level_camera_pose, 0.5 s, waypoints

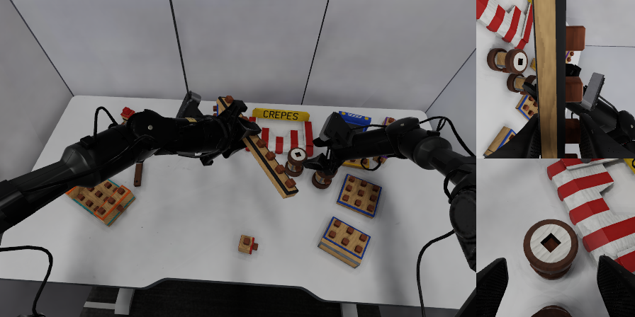R 190 591 417, -62 71 34, 48 0 88, 67. L 22 432 350, 74 51 44, 46 -86 22, 27. Camera 695, 0 83 56, 100 0 0
R547648354438571534548500588067 L506608337574551544546414522027

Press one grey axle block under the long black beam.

R546649355437571533547501588067 L510608339589543513538413530000
